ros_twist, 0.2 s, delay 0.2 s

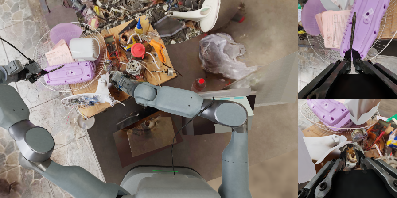R 566 301 43, 43 58 -69, 86 -49 12, 26. L 570 647 100, 34 -25 -91, -86 -48 -18, 5. Camera 278 107 1055, 17 0 -99, 2 -100 0

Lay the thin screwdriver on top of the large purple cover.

right_twist: {linear: {x: 0.001, y: -0.003, z: 0.000}, angular: {x: -0.01, y: 0.02, z: -0.02}}
right_gripper: {position: 0.039}
left_twist: {linear: {x: 0.001, y: 0.000, z: -0.004}, angular: {x: -0.04, y: -0.02, z: 0.00}}
left_gripper: {position: 0.018}
